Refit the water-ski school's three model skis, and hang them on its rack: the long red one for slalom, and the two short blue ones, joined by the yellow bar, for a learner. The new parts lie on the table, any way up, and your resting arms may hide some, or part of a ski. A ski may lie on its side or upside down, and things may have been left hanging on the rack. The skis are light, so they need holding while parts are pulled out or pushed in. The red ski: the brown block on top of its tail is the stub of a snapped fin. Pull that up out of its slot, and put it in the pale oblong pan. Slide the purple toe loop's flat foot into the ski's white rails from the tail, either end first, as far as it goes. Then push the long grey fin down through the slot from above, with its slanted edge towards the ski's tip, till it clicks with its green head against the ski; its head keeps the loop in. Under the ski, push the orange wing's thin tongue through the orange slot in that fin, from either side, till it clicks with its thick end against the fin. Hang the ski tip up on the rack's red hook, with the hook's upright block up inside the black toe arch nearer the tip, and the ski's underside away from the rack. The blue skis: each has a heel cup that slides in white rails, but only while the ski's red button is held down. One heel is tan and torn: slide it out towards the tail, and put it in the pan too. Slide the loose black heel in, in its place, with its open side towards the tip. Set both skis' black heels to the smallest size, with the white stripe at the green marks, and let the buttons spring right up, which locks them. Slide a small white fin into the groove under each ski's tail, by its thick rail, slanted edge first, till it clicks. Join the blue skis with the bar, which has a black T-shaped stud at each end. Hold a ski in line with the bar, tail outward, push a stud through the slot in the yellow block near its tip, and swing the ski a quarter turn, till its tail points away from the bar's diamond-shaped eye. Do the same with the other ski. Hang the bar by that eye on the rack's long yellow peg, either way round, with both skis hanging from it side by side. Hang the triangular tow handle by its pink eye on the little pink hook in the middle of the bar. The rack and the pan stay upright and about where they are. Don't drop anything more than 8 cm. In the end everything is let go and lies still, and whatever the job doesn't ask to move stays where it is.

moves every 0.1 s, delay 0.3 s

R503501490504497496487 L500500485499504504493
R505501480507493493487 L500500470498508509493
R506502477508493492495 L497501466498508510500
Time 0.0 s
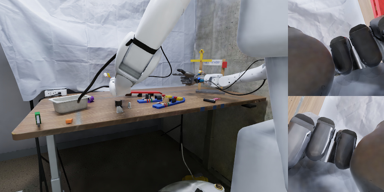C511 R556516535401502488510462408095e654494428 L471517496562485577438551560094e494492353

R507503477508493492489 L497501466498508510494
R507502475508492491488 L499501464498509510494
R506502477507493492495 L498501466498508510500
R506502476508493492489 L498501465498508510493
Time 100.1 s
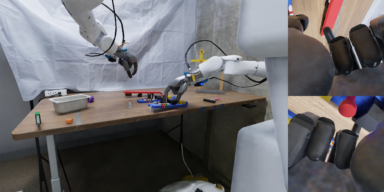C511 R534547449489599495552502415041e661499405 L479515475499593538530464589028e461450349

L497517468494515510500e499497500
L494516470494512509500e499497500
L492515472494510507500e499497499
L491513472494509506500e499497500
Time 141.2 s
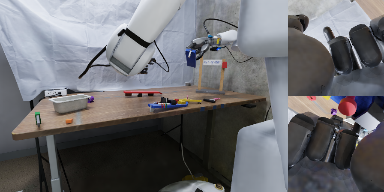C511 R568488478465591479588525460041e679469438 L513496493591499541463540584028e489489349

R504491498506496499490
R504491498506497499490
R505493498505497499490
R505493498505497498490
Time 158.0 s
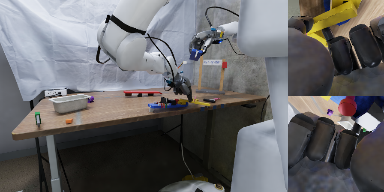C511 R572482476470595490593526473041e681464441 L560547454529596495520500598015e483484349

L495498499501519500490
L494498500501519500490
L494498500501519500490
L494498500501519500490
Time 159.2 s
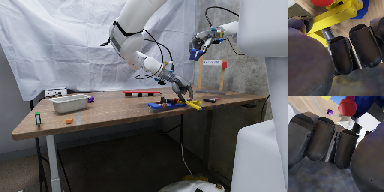C511 R572482476470595490593526473041e681464441 L554547449518596478580499559015e483474387

L502499500
L502499500
hold
hold
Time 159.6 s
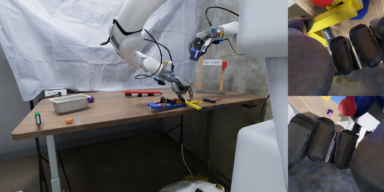C511 R572482476470595490593526473041e681464441 L554547449518596477580499559015e482473388

hold
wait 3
L500486500
L500473500
L497466502
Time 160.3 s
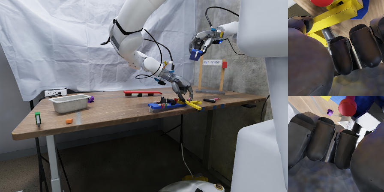C511 R572482476470595490593526473041e681464441 L554547449518596477581499559015e482473388

L495467503
R506513494501498499490 L491474507502500502490e486481501
R511526488503496498490 L487480511503499503490e487481503
R515534485503496497490 L484483513502498504490
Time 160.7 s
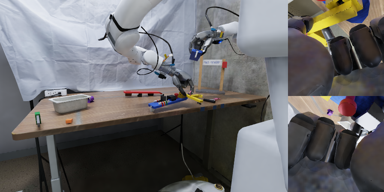C511 R572482476470595490593526473041e681464441 L554537449519595477580498559015e479470387

R510522489501497499490 L489489510501498502490
R509522490502497499490 L487492512502498502490
R511527488503496498490 L483492516502497503490
R513533484503495497490 L479489521503496504490
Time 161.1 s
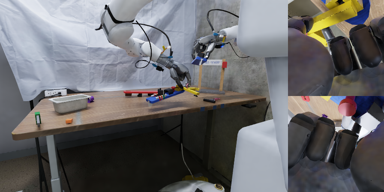C511 R576491472473596492595525479041e682466438 L551529453516597480580499561015e475464388

R508522489502497498490 L484491516502497502490
R507522489502496499490 L484491515502497502490
R508527487504495498490 L482490517503497503490
R509534484504494497490e500507492 L480488521503496503490
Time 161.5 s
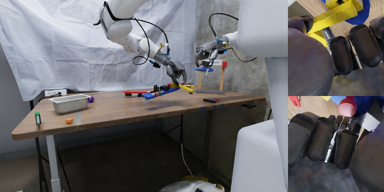C511 R580502468477597496596522485041e682470435 L545526459514598483578500563015e474461389

R505521488502496499490e503500496 L484491516502497502490e495487504
R504521486503494498490 L484492515502497502490e495487504
R503529484505493497490 L482491517503497503490
R501533480505491497490 L478490520503496504490
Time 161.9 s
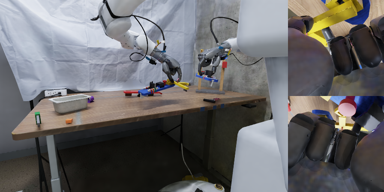C511 R583512464480598500598520492041e681474432 L540522465511598486575500566015e473458390

R499520485503494499490e500501499 L485492515502497502490
R493518485503493499490e500498503 L492495508
R492524482506490497490 L497498502
R489529477506488497490 L498499501
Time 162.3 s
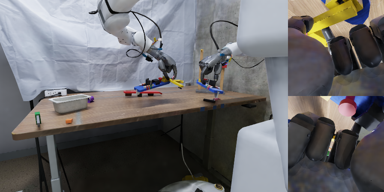C511 R584523458484599504599516503041e679477430 L534519471508599490573501568015e472454392

R480521475505488499490 L498499501
R476516475505487499490 L498499501
R473514473505487500490e486503513 L499499501e497493500
R473510473505487500490e488500514 Le497493501
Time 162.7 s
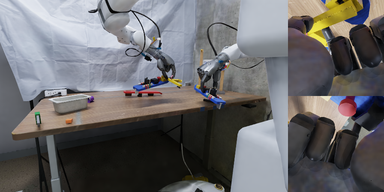C511 R581533452487599510598511516041e676479431 L533519472508599490573501569015e472453392

R474507471505487500490 L498501500
R475505473504488501490
R481503479503492501490e491498512
R486502481502493501490e497492513
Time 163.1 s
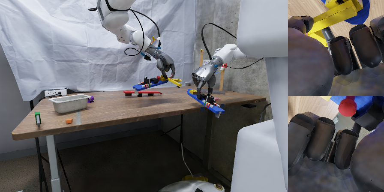C511 R572539442486598515594508533041e671481435 L532518472508599491572501569015e471452393

R491503484503493500490
R491503484502494501490
R491501486501495501490e497494509
R493501487501496501490e500490513
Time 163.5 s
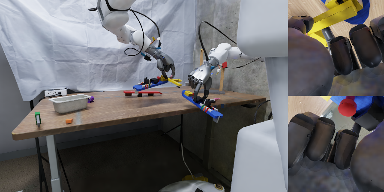C511 R565541434484597517589507544041e667481439 L532518472508599490572501569015e471452393

R496501491502497500490
R496502493501497500490
R495501492 Le498494500
R495501492500497501490e499490512 Le497493500
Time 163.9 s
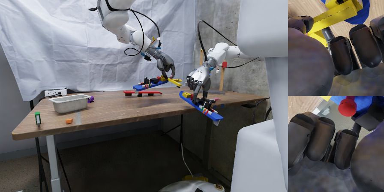C511 R562541429481597518587508549041e666479442 L532518472508599490572501569015e471452393

R496501492e500487514
R499501497502498500490
hold
hold
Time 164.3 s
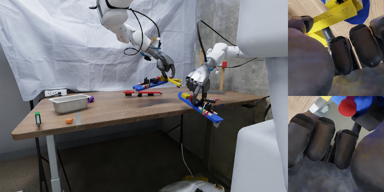C511 R560542426480597517585508552041e665478444 L532518472508599491572501569015e471450393

hold
hold
hold
hold
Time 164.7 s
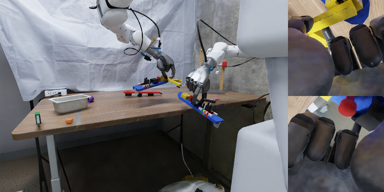C511 R560542426480596518584508553041e665477445 L532518472508599490572501569015e470450393

L506503492501500501490
L511506483502500501490
L515509477502501501490
L513509480502501501490
L510506485
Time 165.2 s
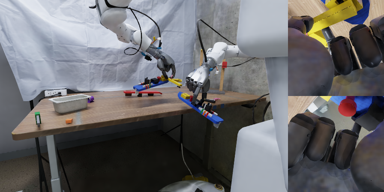C511 R560542426480596518584507553041e665477445 L533519471507599492572500570015e470450391

L508505488
L506505490501500500490
L505505492
L504504493
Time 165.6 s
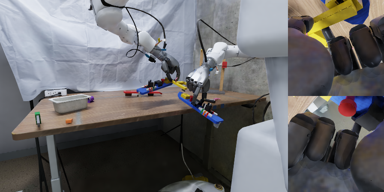C511 R560542426480596518584507553041e665477445 L538521464507600494573499569015e467453384

L503502496
L502503496
L503503496
L503504494
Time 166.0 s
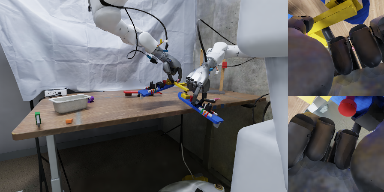C511 R560542426480596518584507553041e665477445 L540523461506600495573499569015e466454381

L503503496
L501502498
hold
hold
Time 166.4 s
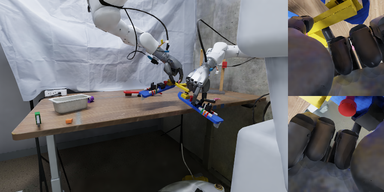C511 R560542426480596518584507553041e665477445 L541524459506600495573499569015e466454380

hold
L499502500
L499503500
L498505500
L498506501
L498507501
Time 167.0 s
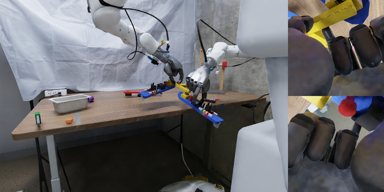C511 R560542426480596518584507553041e665477445 L541524459506600495573499569015e466455380

L499507501
L499507500
L499507500
L500506500
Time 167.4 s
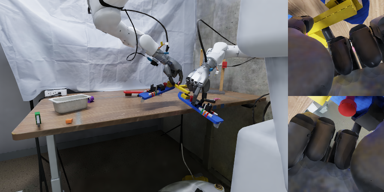C511 R560542426480596519584507553041e665477445 L540526459507600495573499569015e466455380

L500504500
L501502499
L501502499
L501502499
